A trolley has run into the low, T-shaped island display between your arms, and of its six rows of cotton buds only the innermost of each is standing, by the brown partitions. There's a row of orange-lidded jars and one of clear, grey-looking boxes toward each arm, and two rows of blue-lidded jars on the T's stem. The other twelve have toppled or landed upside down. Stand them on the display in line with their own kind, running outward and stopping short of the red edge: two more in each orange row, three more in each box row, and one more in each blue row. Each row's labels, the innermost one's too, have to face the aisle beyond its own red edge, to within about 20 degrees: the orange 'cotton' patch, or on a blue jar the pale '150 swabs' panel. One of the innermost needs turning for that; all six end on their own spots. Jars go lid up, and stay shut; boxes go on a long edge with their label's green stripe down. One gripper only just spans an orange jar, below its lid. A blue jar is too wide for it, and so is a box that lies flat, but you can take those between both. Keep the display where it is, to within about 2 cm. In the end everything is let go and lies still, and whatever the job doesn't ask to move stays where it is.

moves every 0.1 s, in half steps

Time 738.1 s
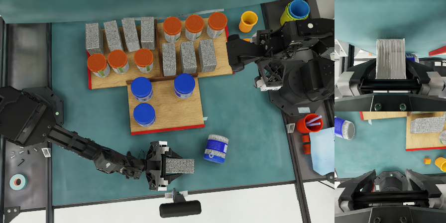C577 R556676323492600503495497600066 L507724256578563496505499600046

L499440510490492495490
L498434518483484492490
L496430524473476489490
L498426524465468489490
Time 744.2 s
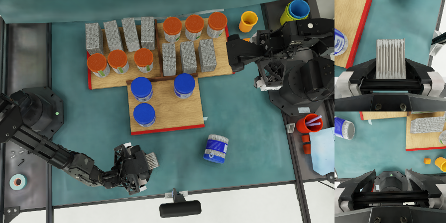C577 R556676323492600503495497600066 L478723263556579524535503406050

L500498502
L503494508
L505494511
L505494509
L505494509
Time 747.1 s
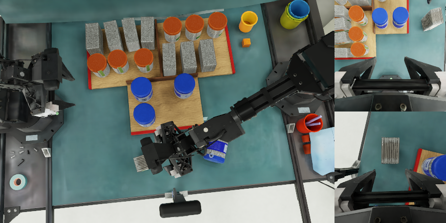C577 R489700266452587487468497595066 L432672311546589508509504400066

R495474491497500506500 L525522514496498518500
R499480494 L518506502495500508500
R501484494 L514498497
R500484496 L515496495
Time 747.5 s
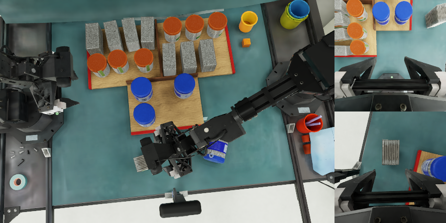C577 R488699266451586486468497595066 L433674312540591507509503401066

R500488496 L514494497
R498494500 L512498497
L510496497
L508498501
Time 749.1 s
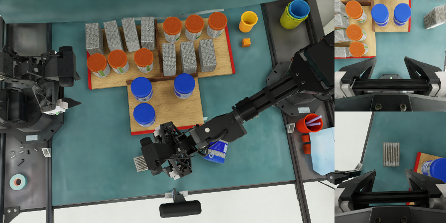C577 R487698265449585485469497595066 L434673312540591506509503400066

R463572492
R462580494502504496500
R470568497
R478560500
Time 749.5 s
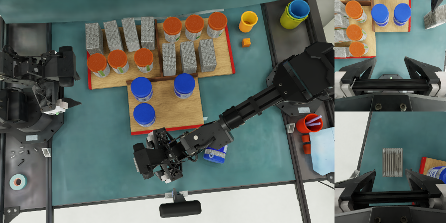C577 R482707262449585486470497595066 L434673312540591506509503400066

R487542505
R493528507
R495522510
R497520508
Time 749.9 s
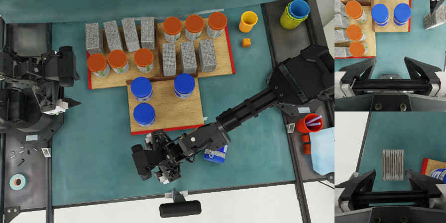C577 R481709262449585486470497595066 L434673312540591506509503400066

R499522508502502496460
R497516510500502498460
R497508508500502498471
R499506506500500498479
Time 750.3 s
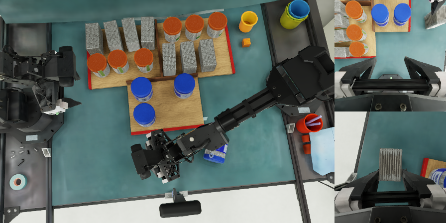C577 R480710262449585486470497595046 L434673312540591506509503400066

R502508504500500498479
R502508504502500498479
R502506502
R500506504
R502506504
R502506504
R502504504
R502504502
hold
R502504502
R502504502
R502506502
R500504502
R500504502
hold
R500474502498500500490
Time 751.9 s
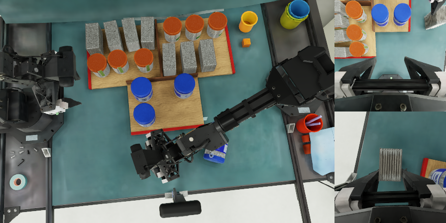C577 R480711263449585487470497595046 L434673312540591506509503400066

R500444502498500502490
R506406517503490492490
R516372526506478484490
R527350551506470477490
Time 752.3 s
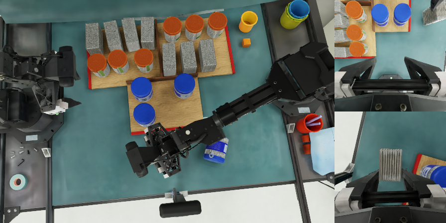C577 R483703268461592489461495592046 L434673312540591506509503400066

R543350571509466471490
R558368584513462469490
R569382591517458468490
R577398594523456468490
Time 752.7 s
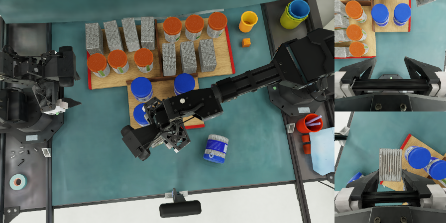C577 R492688284487599495439496579046 L434673312540591506509503400066

R581408596525456470490
R587424599529456471490
R590436603533456471490
R596448606539456476490
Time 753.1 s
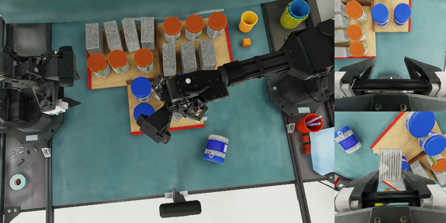C577 R506680303508599515419497559046 L434673312540591506509503400066

R598458606540456478490
R600468604542454480490
R600478608544454482490
R600492608546454484490
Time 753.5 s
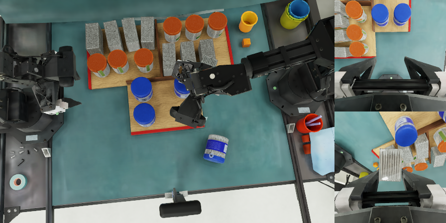C577 R523678322513589544406498533046 L434673312540591506509503400066

R598502606547454489490
R597518600549454493490
R593532596551452495490
R582560580549452497490
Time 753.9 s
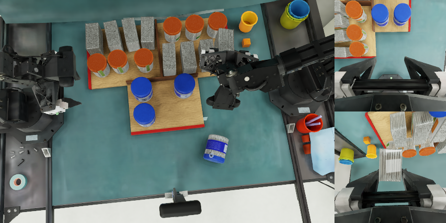C577 R540683341503571570400497507046 L434673312540591506509503400066

R572580569546454499490
R544598541532468497490
R523606516519478494490
R508604501509488495490
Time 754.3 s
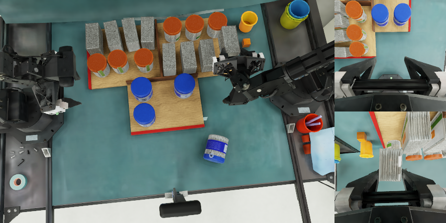C577 R548701349490558581401497490046 L434673312540591506509503400066

R506598499505492494490
R506580497503496494490
R506566497503496494490
R506548497502496496490
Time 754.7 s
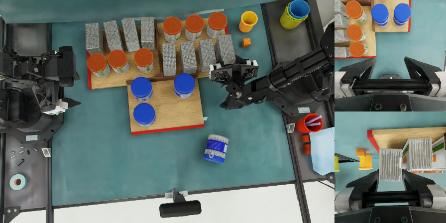C577 R547713349489557581401496490046 L434673312540591506509503400066

R506538497502496496490
R505532492501494494490
R507528493497496492490
R500500500500500500490
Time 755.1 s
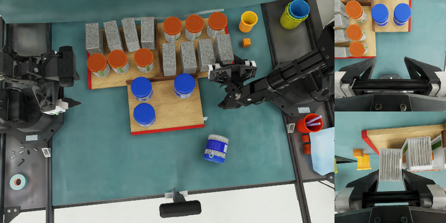C577 R546713349487555582401493489046 L434673312540591506509503400066

R500500500
R510506501
R512508501
R508482501
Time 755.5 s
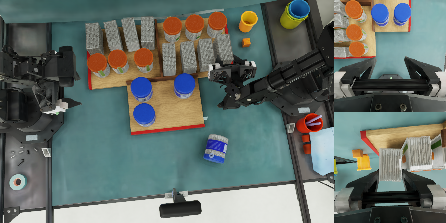C577 R546713349487555582401493490046 L434673312540591506509503400066

R504454498498498498490
R506426497496498498490
R505410494496498498490
R511442493497498494490
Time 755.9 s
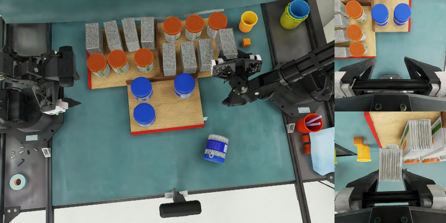C577 R547702349488557581401496488046 L434673312540591506509503400066

R517482494495498489490
R515542495497498490490
R508580497501498494490
R510590499503498494490
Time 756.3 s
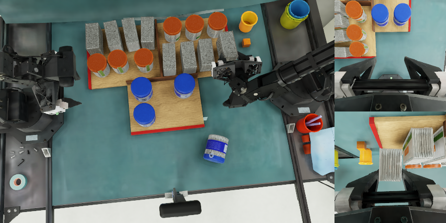C577 R548709348489559580401498488046 L434673312540591506509503400066

R510576499503498494490
R508554499
R508542499
R506522499
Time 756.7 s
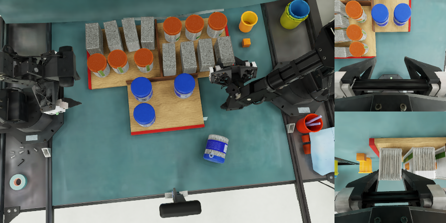C577 R548717348489559580401499487046 L434673312540591506509503400066

R504510496500498498490
R507506495
R507508495
R508508497
R508508497
R508508497
R509508495
R508508497
R506506497
R506506497
R506506497
R508508497
R506506497
R508506497
R506506497
R506506497
R506506497
R504506496
R508506497
R512506497
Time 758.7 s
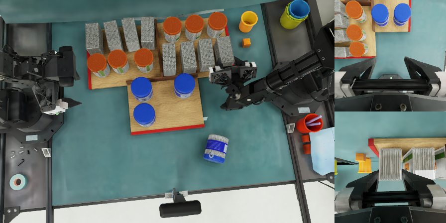C577 R548717349489558581401499487045 L434673312540591506509503400066

R512506497498498498514
R510506497498500498507
R510504497
R504498498
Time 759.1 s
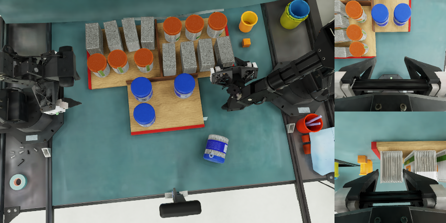C577 R549719348489560579401499488052 L434673312540591506509503400066

R504498500
R504498500
hold
R498480478500500502500
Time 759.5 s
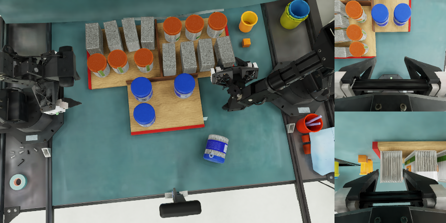C577 R550718348490559580401500488052 L434673312540591506509503400066

R494462455499500506500
R493448429497500506500
R495440411493500505500
R491446385490506503500
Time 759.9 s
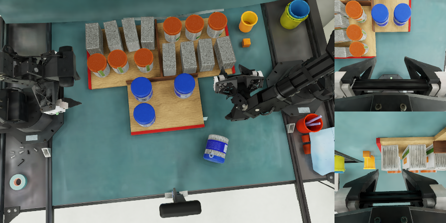C577 R550710336490560579401498488052 L434673312540591506509503400066

R485456364484512502500
R475464349480516502515
R471470344480518502515
R467474342480518504509
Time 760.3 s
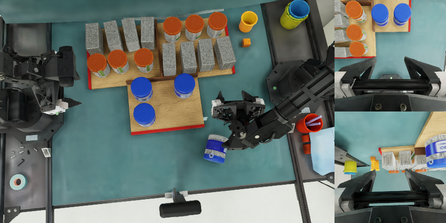C577 R547704310496568573400496498066 L434673312540591506509503400066

R467478342478518504500
R466480340475520506500
R462482337475520508500
R460486337475520508500
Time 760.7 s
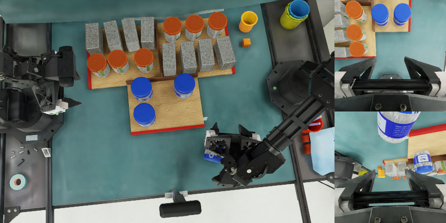C577 R541702283503576565401494510066 L434673312540591506509503400066

R460490337473520507500
R467508368471522509500
R476526397471522507500
R485530452479514506500
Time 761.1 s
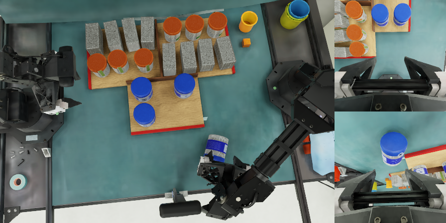C577 R537705263507584554403494523066 L434673312540591506509503400066

R493530493487506505500
R493516505491502505500
R491500505493502505500
R492488501495504506500
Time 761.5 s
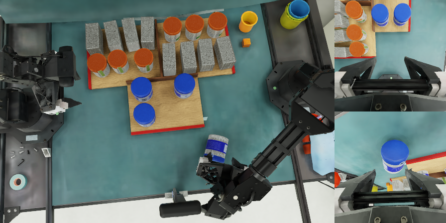C577 R537710263507585552403494524066 L434673312540591506509503400066

R492484499495504506500
R492484499496502504500
R492484499494502503500
R492486499496502504500
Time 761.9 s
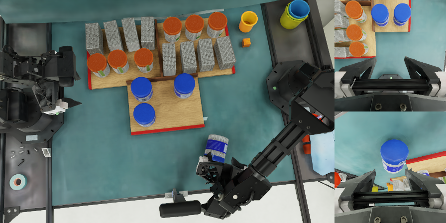C577 R536709263507586551403493525066 L434673312540591506509503400066

R492486497496502504500
R496492498
R496494498
R498494498
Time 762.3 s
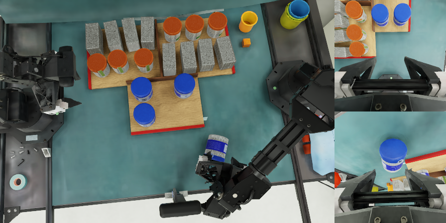C577 R536708263507586550404493525066 L434673312540591506509503400066

R498496498
hold
hold
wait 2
R498514516498500502500
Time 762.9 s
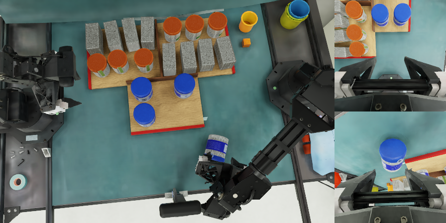C577 R536708263507587550404493525066 L434673312540591506509503400066

R497528530498502504500
R500550542
R504564545504504500500
R507560535
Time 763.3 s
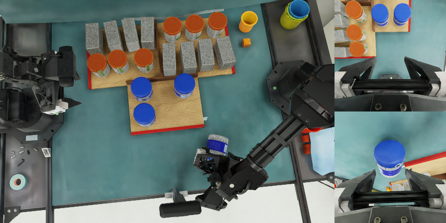C577 R535715268505588548404491527066 L434673312540591506509503400066

R508550525
R509534515
R505524511
R505520509504500496500
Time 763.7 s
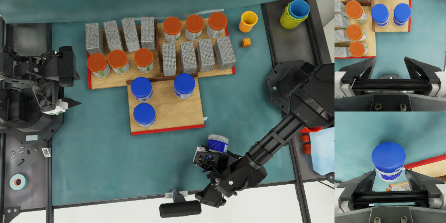C577 R535717269504588547404490527066 L434673312540591506509503400066

R505520509504500496500
R507520509504500496472
R507518509505500494472
R507518509507500495483
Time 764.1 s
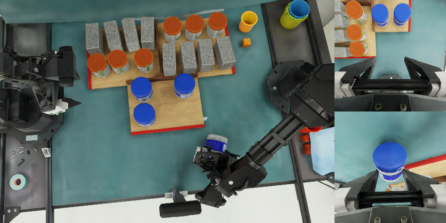C577 R535717269504588547404490527054 L434673312540591506509503400066

R507518511506500497486
R507518509504500496486
R505518509504500496486
R505516509504500496490
R507516509505500494490
R507518509505500494490
R507516509504500496490
R507516509504502496490
R505516509504500496490
R505518509504500496490
R507516509504500496490
R505516509504500496490
R507516509504500496490
R507516509505500494490
R507516509505500494490
R507516509504500496490
R505516509504500496514
R505516509504500496514
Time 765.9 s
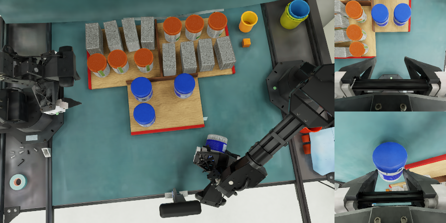C577 R535718270505587548404490527060 L434673312540591506509503400066

R501494494502500496511
R494462475498500500500
R491450465
R492448463
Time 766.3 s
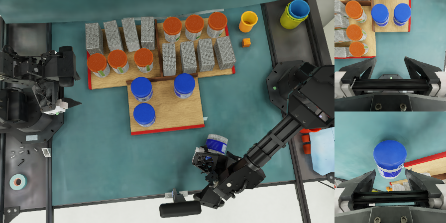C577 R534714268506587549404491528066 L434673312540591506509503400066

R496448463500498500500
R498448464
R501466474
R500480482
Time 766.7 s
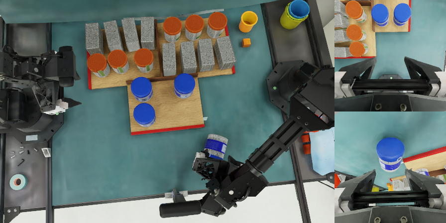C577 R534708265507586550404491528066 L434673312540591506509503400066

R499490486
R499492488
R499492488
R499492488
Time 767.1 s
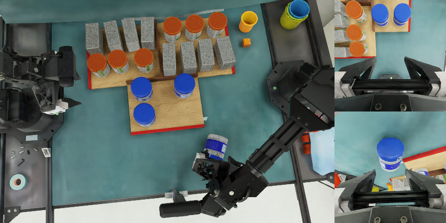C577 R534708264507586550404491528066 L434673312540591506509503400066

R501494490
R501496492
hold
hold
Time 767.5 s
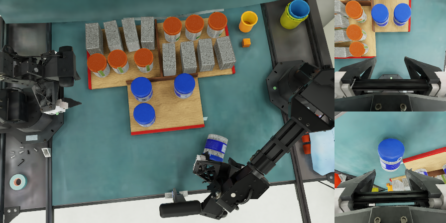C577 R534707263506587549404491527066 L434673312540591506509503400066

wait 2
R506502499507502515500
R512504497511506531500
R517504496513506535500
R519498496511504535500
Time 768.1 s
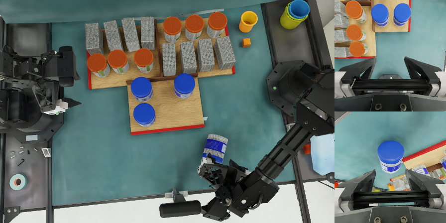C577 R535709262494584555408475529066 L434673312540591506509503400066

R508492503506504523500
R503492506501502510500
R499490508
R499492508
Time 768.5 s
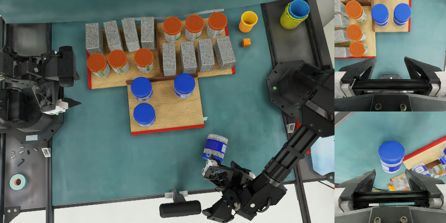C577 R537709261490582556409469528066 L434673312540591506509503400066

R499492510
R499490508
R499494506
R497498506
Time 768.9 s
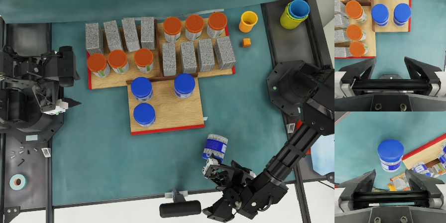C577 R537708262489582556410468529066 L434673312540591506509503400066

R498498504
hold
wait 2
R500518518
R499538534
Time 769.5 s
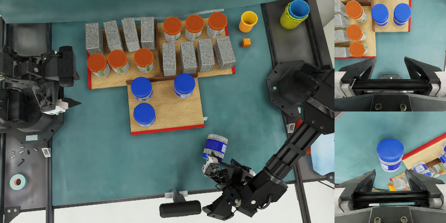C577 R537709264489582556410468529066 L435673312540591506509503400066

R496556542502500500500
R496564542
R495550530
R496536520
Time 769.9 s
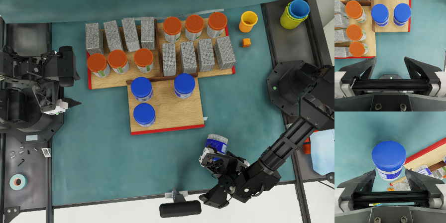C577 R535717270488583555410467530066 L435673312540591506509503400066

R497522512
R501518506
R502514504
R504516502
R502514504
